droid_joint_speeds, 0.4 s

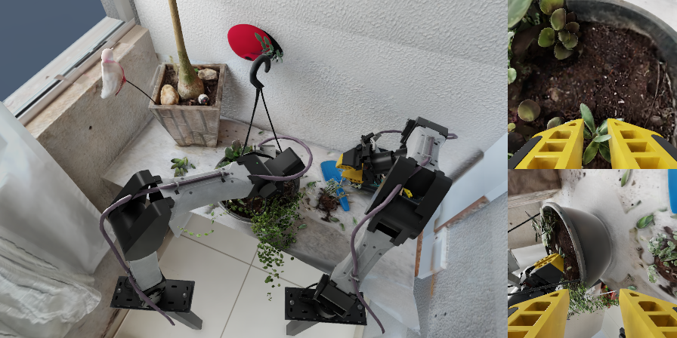R joints -29 114 94 -93 -50 -29, 330 -270 167, 15 79 -59, -12 -58 -81, 39. L joints -53 102 77 -44 -27 -52, 303 -50 126, 57 1 -82, 6 -100 3, 18. Camera -134 -42 861, 54 3 -84, 6 -100 1

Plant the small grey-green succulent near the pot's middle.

[0.00, 0.00, 0.00, 0.00, 0.00, 0.00, 0.58, 0.00, 0.00, 0.00, 0.00, 0.00, 0.00, 0.83]
